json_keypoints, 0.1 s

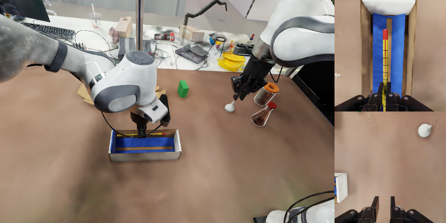R 425 -377 301, 0 0 -100, 1 -100 0, 22. L 362 -4 139, 0 -3 -100, -100 -2 0, 7. Camera 3 2 717, 63 -16 -76, -9 -99 13
{"right": {"points": [425.2, -377.0, 421.1, 424.8, -356.5, 301.0, 425.2, -398.1, 301.1]}, "left": {"points": [362.0, -1.0, 258.9, 348.9, -4.3, 138.9, 375.8, -3.8, 138.9]}}

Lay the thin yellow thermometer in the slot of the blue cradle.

{"right": {"points": [425.2, -376.9, 420.9, 424.7, -356.4, 300.9, 425.1, -398.3, 301.0]}, "left": {"points": [366.9, -18.9, 247.8, 357.1, -18.3, 127.8, 377.1, -18.1, 127.9]}}
